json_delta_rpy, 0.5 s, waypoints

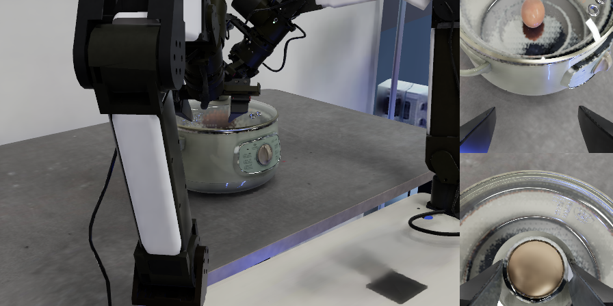R 384 -76 184, 54 32 -78, 51 -86 -1, 45. L 250 53 186, 49 -45 -75, -68 -73 0, 61. Camera -471 596 457, 73 -59 -35, -63 -78 0

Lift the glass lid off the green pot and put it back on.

{"right": {"position": {"x": 10.3, "y": -26.5, "z": 57.6}, "rotation": {"roll": 1.7, "pitch": -3.1, "yaw": -3.8}, "grip": 0.00}, "left": {"position": {"x": 6.9, "y": -5.8, "z": -0.5}, "rotation": {"roll": 0.9, "pitch": 1.0, "yaw": 0.0}, "grip": 0.75}}
